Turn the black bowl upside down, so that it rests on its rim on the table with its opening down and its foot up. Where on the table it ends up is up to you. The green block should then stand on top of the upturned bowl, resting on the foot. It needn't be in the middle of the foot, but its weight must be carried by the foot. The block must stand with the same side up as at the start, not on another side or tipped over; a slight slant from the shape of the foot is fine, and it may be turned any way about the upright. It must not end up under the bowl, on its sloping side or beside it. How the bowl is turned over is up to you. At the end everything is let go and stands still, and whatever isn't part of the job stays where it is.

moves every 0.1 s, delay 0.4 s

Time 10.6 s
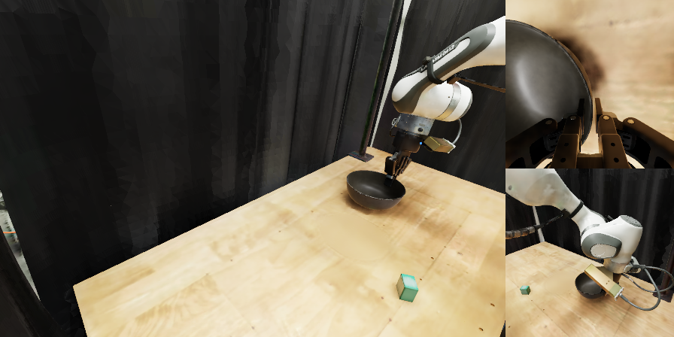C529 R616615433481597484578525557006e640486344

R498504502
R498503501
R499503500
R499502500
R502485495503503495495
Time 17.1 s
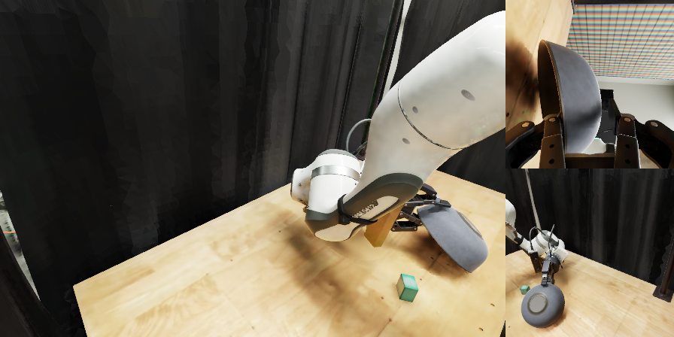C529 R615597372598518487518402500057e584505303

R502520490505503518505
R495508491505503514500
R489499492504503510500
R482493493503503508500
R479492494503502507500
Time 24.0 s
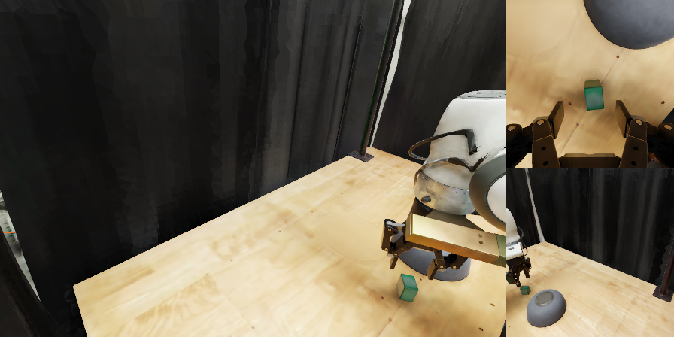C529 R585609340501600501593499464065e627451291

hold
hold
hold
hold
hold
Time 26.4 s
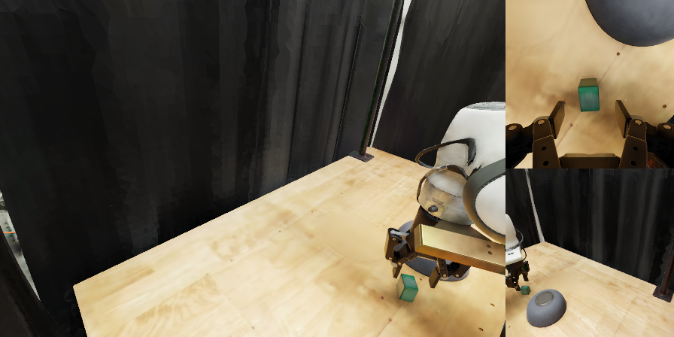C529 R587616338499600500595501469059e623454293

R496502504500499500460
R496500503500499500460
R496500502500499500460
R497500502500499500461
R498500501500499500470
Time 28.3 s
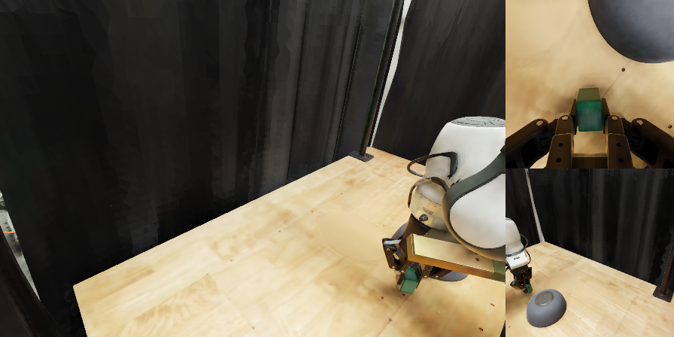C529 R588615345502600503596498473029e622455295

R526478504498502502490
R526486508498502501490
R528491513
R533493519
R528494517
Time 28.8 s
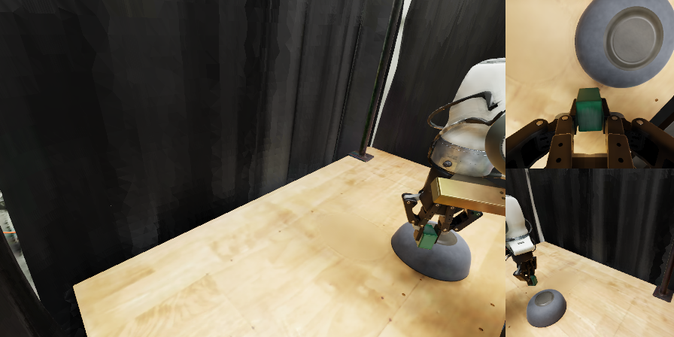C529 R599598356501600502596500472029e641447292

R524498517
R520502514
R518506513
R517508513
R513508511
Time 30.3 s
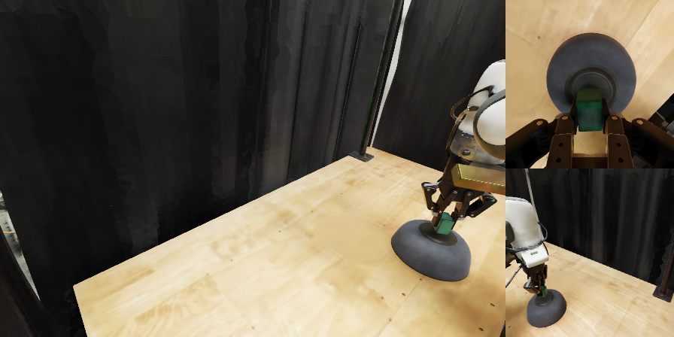C529 R615602368500600500596500471029e639449297

R500501502
R501500502
hold
hold
hold
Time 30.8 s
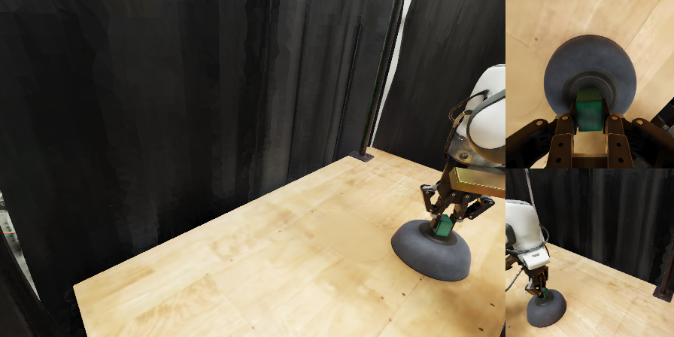C529 R615603368501600500596499471029e637450298

hold
hold
hold
R500500499500500500520
R500500499500500500520
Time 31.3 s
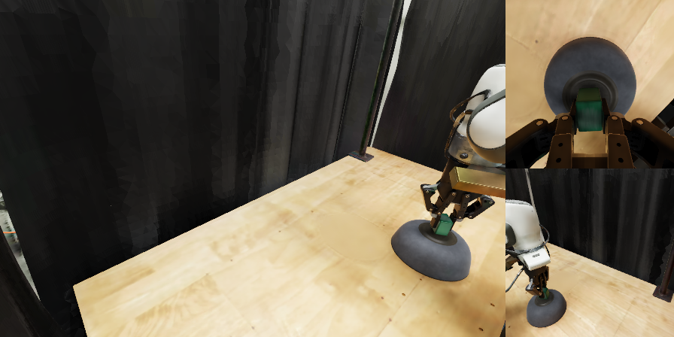C529 R616603369500600500596500471029e637450298

R500500499500500500520
R500500499500500500513
hold
hold
hold
hold
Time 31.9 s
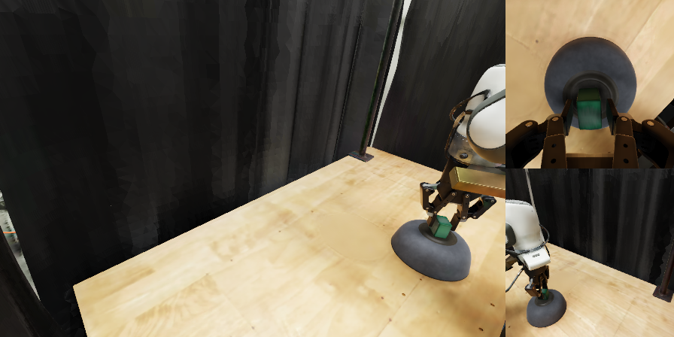C529 R616603369500600500596500471049e637450298

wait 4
R500489499500500500516
R500478499500500500516
R499458499500500500529
R498442496499501501521
R496431494498502503520
R497426493498503503511
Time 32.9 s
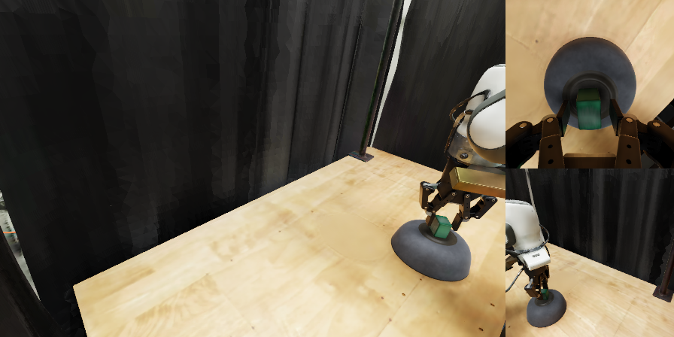C529 R616602370501600501596499472060e640449297

R500444494499503503500
R503464496499503501500
R506482496
R506493496499502498500
R506497497500502497500
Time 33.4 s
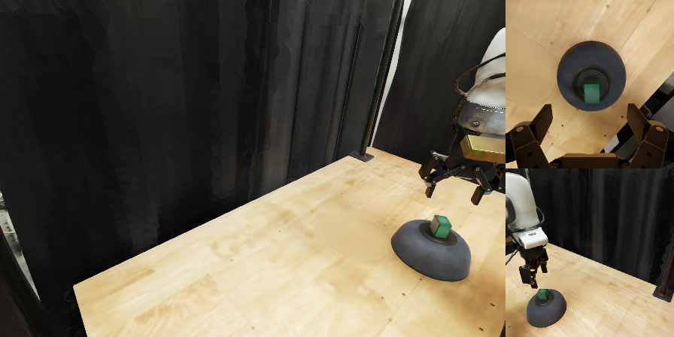C529 R614583370500600501596500473087e657445290

R506498498500502497500
R505498498500502498500
R504497499
R502497499
R501498500
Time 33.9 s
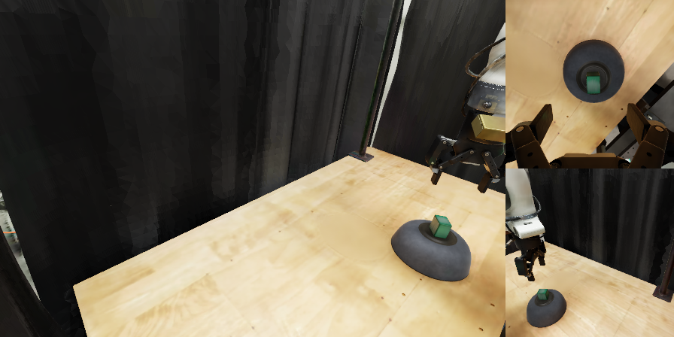C529 R615579369499600501596501472087e665445287

hold
hold
hold
hold
hold
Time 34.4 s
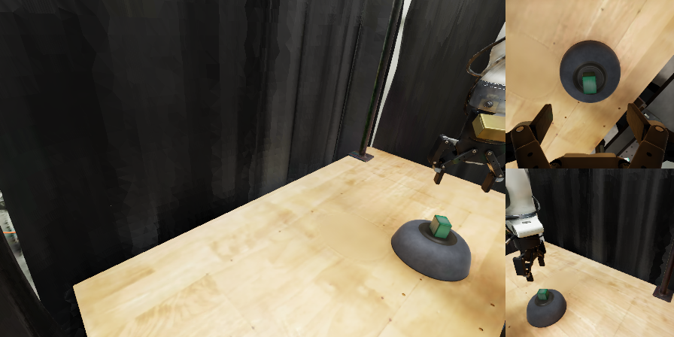C529 R616578369500600501596500471087e666445286

hold
hold
hold
hold
hold
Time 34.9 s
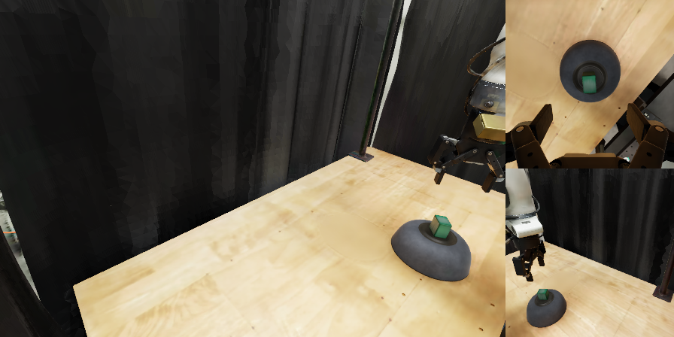C529 R616578369500600500596500471087e666445286

hold
hold
hold
hold
hold
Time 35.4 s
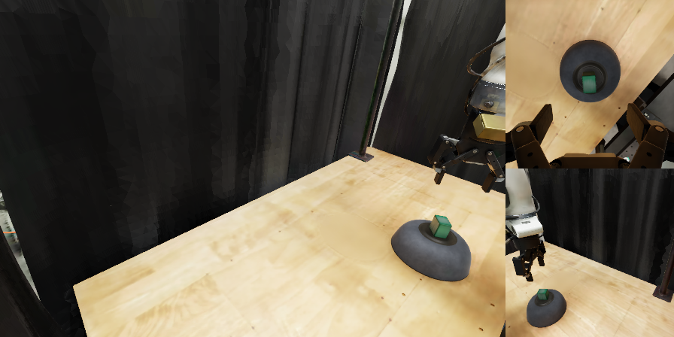C529 R616578369500600500596500471087e666445286

hold
hold
hold
hold
hold
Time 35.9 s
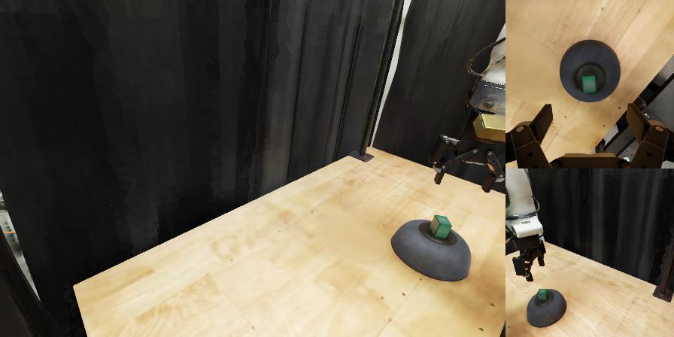C529 R616578369500600500596500471087e666445286

done
